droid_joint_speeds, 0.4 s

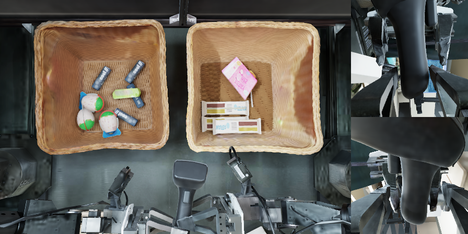R joints 9 -3 47 13 -46 82, -59 5 239, -3 100 -2, 0 -2 -100, 61. L joints -17 -3 48 -25 -47 -72, -83 7 240, -1 -100 -2, -1 -2 100, 37. Camera 115 20 801, 5 0 -100, 1 -100 0

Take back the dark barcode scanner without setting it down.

[0.00, 0.01, 0.00, 0.00, -0.01, 0.00, 0.01, 0.00, 0.00, 0.00, 0.00, 0.00, 0.00, 1.00]
